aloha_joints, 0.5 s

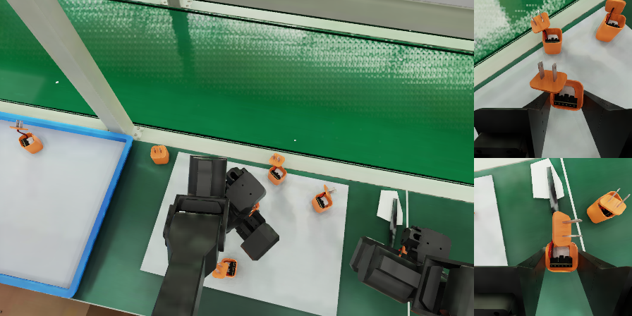R joints 54 98 61 -53 22 87, 224 -111 46, 32 -21 -93, -54 -84 0, 30. L joints -14 102 63 -25 23 38, 377 150 53, 31 -48 -82, -84 -54 0, 31. Camera 218 196 681, 39 -6 -92, -15 -99 0
[-0.237, 1.785, 1.105, -0.431, 0.401, 0.669, 0.36, 0.941, 1.707, 1.070, -0.917, 0.384, 1.512, 0.34]

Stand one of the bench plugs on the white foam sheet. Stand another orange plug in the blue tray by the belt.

[0.096, 1.803, 1.206, -0.477, 0.356, 0.584, 0.00, 1.098, 1.883, 1.351, -0.932, 0.378, 1.289, 0.22]
